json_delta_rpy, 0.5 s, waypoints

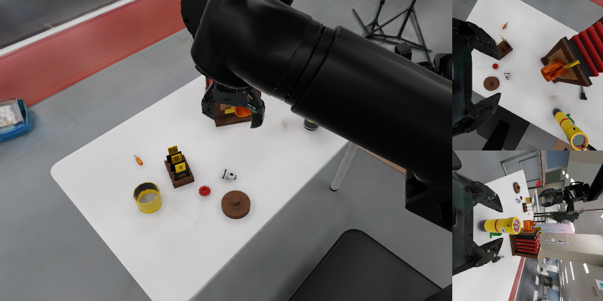R 383 -225 132, 68 69 -26, 71 -70 0, 74. L 471 119 179, 5 -8 -100, -86 -50 0, 90. Camera 73 535 789, 45 -44 -77, -70 -71 0

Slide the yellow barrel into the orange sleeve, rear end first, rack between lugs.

{"right": {"position": {"x": 28.1, "y": 25.3, "z": -11.6}, "rotation": {"roll": -0.3, "pitch": 0.0, "yaw": 0.0}, "grip": 0.81}, "left": {"position": {"x": -0.1, "y": -0.2, "z": 0.1}, "rotation": {"roll": 0.1, "pitch": 0.0, "yaw": -0.1}}}
